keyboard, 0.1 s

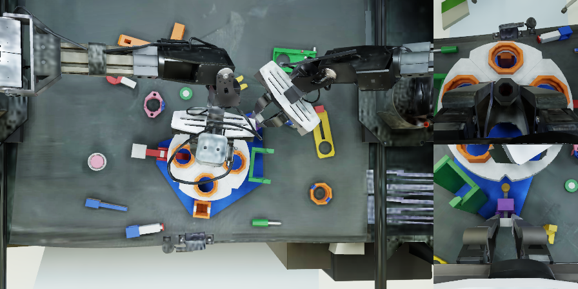R 132 775 77, -39 87 -31, -62 0 79, 16. L 25 735 -3, -8 71 -70, -99 0 11, 26. Camera 852, 6 100 3, 100 -6 0

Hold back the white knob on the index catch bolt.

R> d2 w2 x16 L> f4 x26
